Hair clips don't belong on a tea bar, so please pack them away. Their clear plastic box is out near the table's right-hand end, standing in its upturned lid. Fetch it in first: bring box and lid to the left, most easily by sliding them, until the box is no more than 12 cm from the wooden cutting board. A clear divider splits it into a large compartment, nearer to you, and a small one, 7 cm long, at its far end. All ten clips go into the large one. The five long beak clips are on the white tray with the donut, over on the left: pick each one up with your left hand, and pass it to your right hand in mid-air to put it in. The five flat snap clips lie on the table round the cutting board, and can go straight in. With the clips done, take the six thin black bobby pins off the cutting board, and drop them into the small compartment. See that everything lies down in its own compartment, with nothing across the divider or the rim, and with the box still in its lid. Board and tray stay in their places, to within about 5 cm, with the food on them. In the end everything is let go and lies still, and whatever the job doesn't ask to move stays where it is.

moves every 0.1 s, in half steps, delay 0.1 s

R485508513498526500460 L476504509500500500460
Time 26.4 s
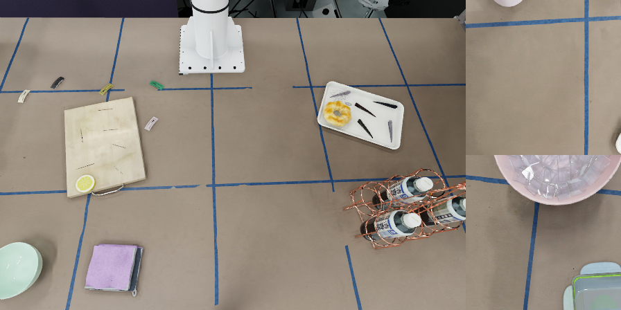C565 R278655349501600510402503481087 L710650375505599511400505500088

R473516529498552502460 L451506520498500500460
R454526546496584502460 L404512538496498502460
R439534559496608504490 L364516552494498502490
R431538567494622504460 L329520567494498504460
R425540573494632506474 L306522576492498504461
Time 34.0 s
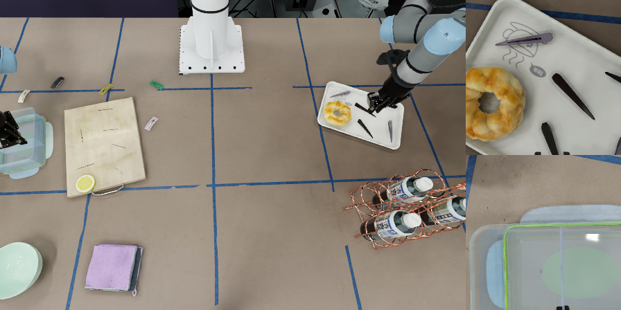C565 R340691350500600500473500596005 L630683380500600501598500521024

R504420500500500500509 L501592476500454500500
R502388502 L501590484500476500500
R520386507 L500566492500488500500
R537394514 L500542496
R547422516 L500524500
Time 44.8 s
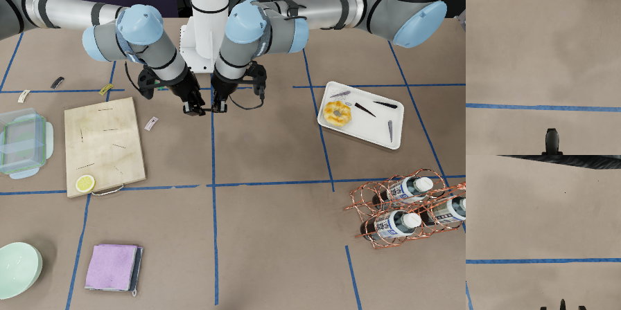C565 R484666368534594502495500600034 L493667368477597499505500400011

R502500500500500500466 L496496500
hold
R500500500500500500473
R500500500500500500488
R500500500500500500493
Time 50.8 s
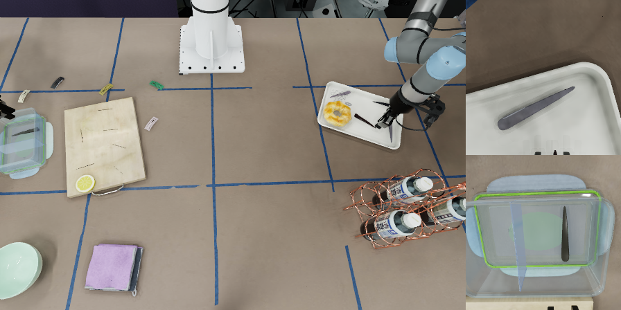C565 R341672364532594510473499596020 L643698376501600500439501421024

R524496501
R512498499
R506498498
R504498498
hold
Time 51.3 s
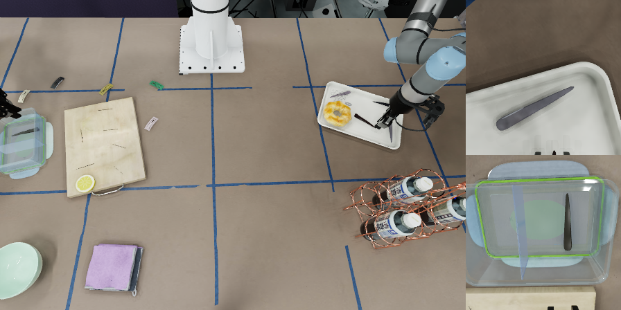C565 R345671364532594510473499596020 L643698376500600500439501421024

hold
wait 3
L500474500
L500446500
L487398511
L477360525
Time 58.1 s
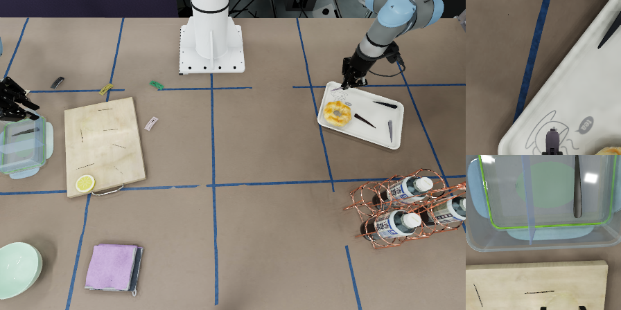C565 R362670364533594508476500597034 L612688411499600500527500404011

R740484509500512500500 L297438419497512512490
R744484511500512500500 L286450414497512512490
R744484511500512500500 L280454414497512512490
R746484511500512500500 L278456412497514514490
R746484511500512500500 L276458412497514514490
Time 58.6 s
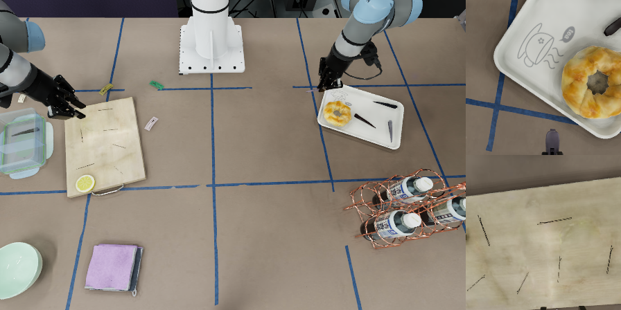C565 R398668365533594506482500598034 L582679399493600499521500402011

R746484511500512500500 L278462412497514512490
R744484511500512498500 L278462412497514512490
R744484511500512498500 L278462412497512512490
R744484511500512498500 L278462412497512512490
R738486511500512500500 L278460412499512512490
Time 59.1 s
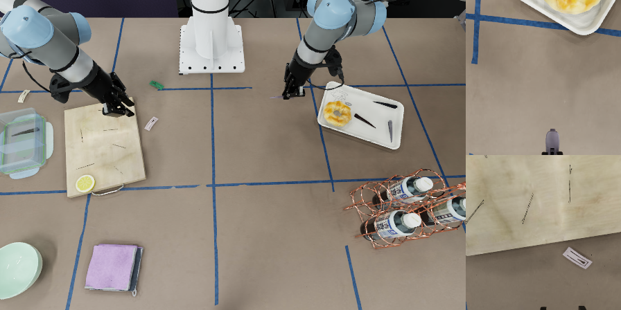C565 R434666366534594504488500599034 L548674386487599498514500401011

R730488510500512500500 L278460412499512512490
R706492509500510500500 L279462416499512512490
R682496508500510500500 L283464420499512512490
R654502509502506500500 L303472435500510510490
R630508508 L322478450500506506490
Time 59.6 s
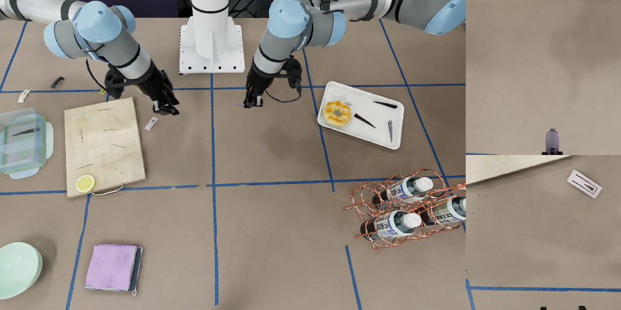C565 R467664367534594502494501600034 L515669374480598499507500400011

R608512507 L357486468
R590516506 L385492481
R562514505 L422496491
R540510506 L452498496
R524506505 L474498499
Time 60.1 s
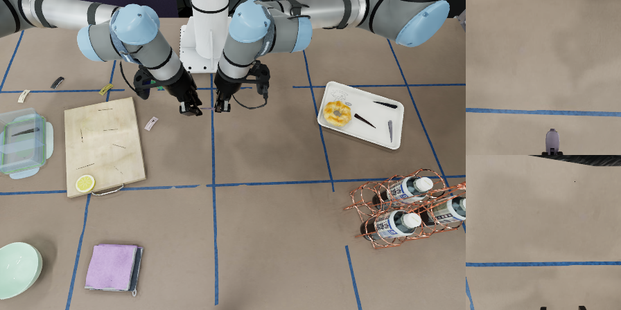C565 R482666367534594502495500600034 L495667368478598499505500400011

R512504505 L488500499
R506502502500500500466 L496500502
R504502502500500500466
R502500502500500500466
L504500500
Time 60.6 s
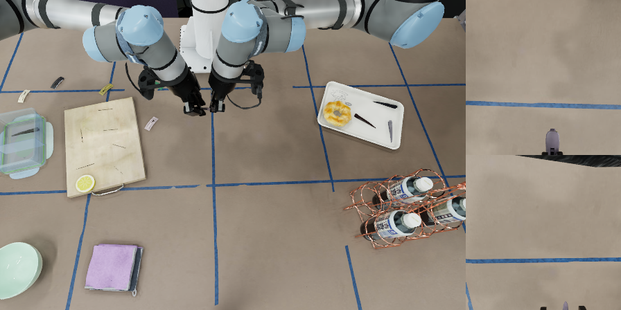C565 R484666368534594502495500600030 L492667368478598499505500400011

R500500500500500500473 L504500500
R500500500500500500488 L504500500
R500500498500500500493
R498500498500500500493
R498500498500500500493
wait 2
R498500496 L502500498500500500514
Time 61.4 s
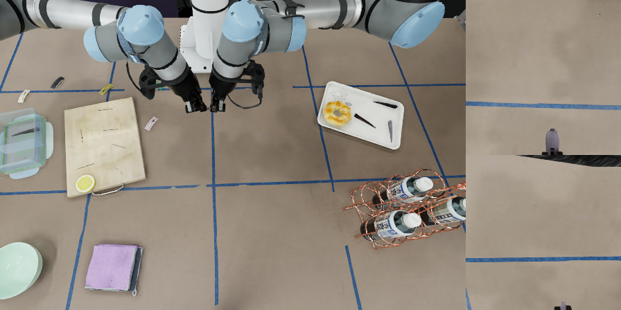C565 R485666368534594502495499600007 L492667369478598499505500400011

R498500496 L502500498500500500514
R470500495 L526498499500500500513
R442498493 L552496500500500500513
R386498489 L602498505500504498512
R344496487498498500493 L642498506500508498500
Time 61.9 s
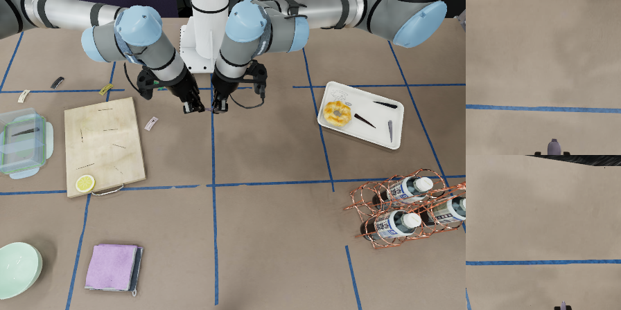C565 R482667368534594502495500600007 L495667369478598499505500400024

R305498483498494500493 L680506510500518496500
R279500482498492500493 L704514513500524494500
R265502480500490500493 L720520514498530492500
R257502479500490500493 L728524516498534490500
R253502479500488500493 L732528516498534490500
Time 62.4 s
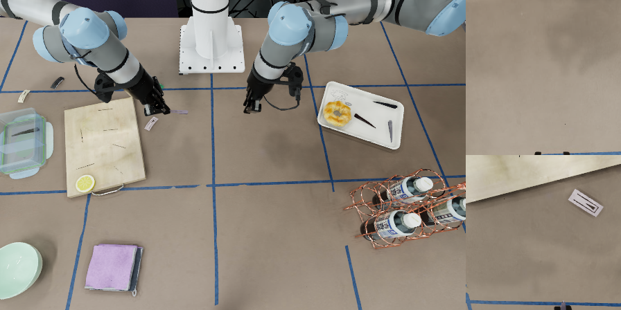C565 R453667365534594503492500600007 L521668371481598501496500400024

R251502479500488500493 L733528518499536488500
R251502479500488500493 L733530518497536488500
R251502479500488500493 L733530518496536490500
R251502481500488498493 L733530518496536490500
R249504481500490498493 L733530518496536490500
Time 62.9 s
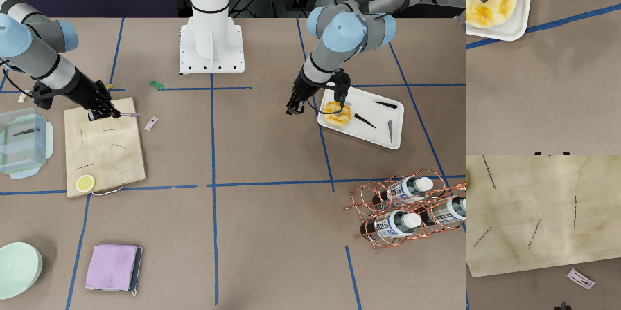C565 R416668362533594505486500599007 L557673374487599503477500403024

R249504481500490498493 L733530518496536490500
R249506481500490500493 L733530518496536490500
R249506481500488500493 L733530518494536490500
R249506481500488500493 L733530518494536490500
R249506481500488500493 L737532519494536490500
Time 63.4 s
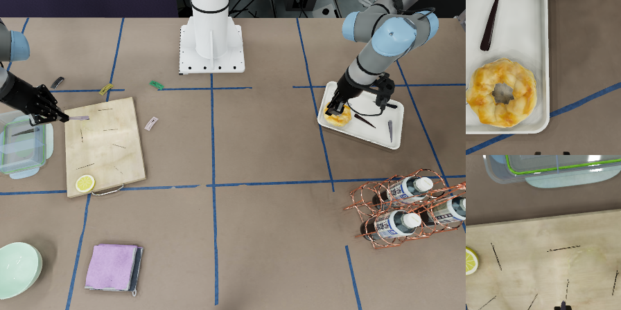C565 R379669358533594507480500598007 L592678377493600503459500409024

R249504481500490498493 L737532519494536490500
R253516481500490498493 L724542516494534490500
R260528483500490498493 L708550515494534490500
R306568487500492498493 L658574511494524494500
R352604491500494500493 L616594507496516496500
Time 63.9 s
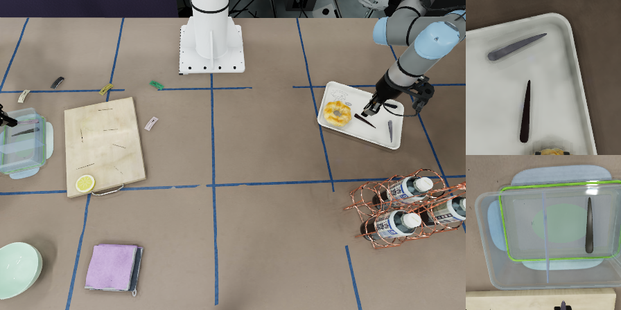C565 R342671355533594509474500597007 L625684379498600501443500418024

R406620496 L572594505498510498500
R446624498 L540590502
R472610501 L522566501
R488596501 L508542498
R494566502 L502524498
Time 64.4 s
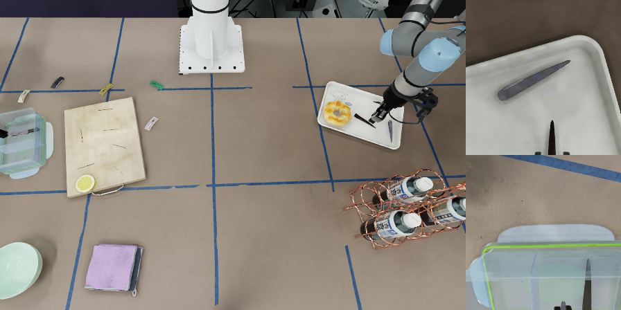C565 R327688354533594509472500596007 L637696380500600500438500421024

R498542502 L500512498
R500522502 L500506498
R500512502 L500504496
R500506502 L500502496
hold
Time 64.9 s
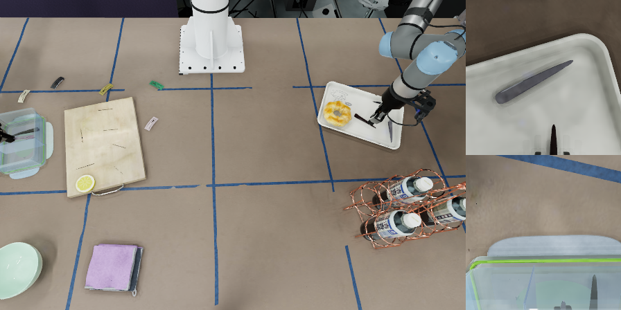C565 R327694354533594509472500596007 L637698380500600500438500421024

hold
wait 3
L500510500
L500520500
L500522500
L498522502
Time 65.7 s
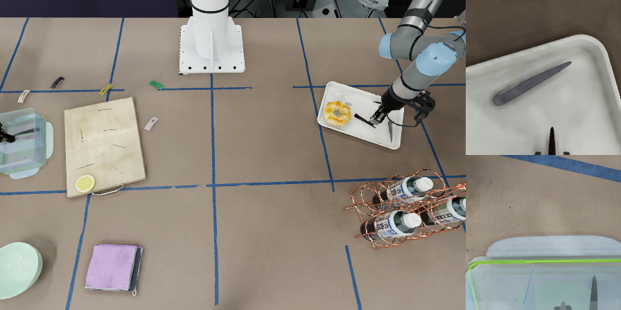C565 R327695354533594510472500596007 L637699380500600500438500421024

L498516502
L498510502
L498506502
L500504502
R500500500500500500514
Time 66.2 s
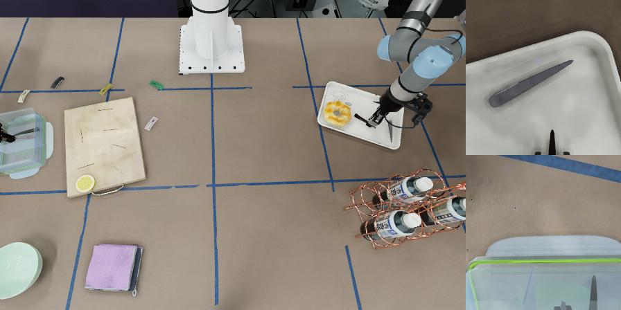C565 R327695354533594509472500596007 L637701380500600500438500421024

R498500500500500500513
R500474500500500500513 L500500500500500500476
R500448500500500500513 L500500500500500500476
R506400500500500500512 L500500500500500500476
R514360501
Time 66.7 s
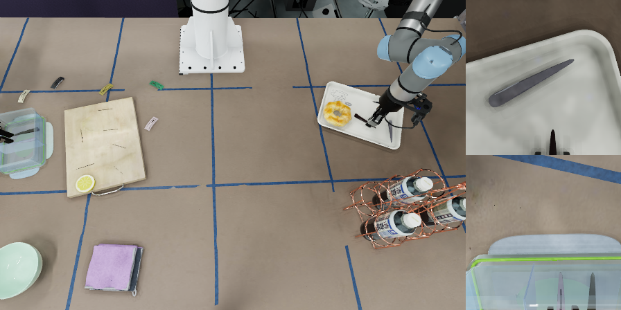C565 R327692354533594509472500596020 L637702380500600500438500422020

R564358507500502500514 L500474500500500500485
R614370511500506500514 L500448500500500500492
R663406517500508500514 L476406497500496500492
R697436519500510500514 L452372496500492500492
R717462524500510500508 L398378491502484502492
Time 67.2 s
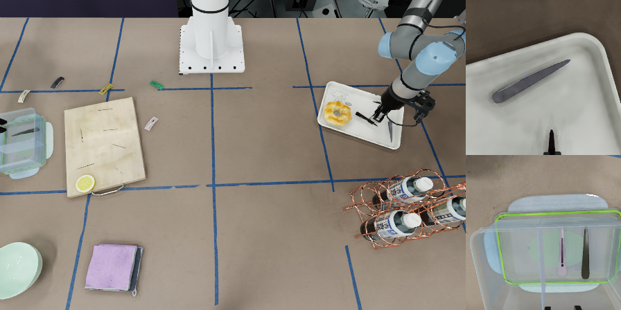C565 R338673355533594509474500597030 L636696380500600500438500421008

R729474524500510498500 L352396489504476506492
R735480524500510498500 L314420488506470508492
R739484525500510498500 L288440485506466510492
R739486525500510498500 L274454484506464510492
R741486525500510500500 L268460484506464510492
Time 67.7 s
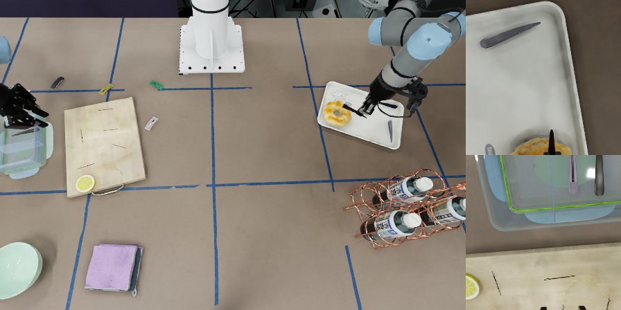C565 R372669358533594507479500598034 L614682378497600502449500414008

R739486525500510500500 L264464484506464510492
R739486525500510500500 L264464484506464510492
R739486527500510500500 L262464483504464510492
R739486527500510500500 L262464483504464510492
R739486527500510500500 L262466483503464512492
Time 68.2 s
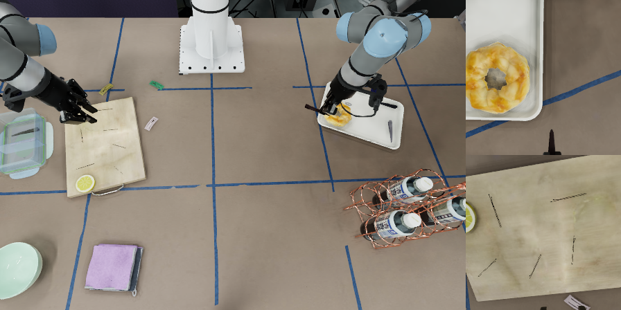C565 R407667361533594505485500599034 L579677375491600503466500406008

R739486527500510500500 L262466483503464512492
R739486527500510498500 L265468482503464512492
R739486527500510498500 L265468482503464512492
R731488526500510498500 L265468482502464510493
R723490524500510500500 L265468482502464510493
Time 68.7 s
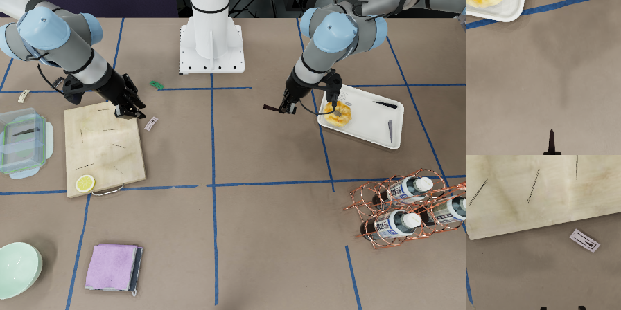C565 R443665364534594503490500599034 L543672372484599502484500401008

R699494523500510500500 L270470484502464510493
R675496520500508500500 L274470484502466510493
R647504517 L298476487500474508493
R626510514 L318482490500482506493
R604514511 L356488492500490504493
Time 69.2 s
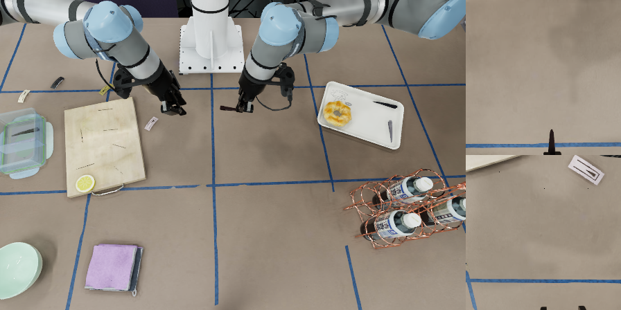C565 R472664367534594501495501600034 L509668369479598500501500400008

R588516510 L386494495
R562514509 L424496497
R540510506 L454498498
R522506505 L476500499
R512504505 L488500499
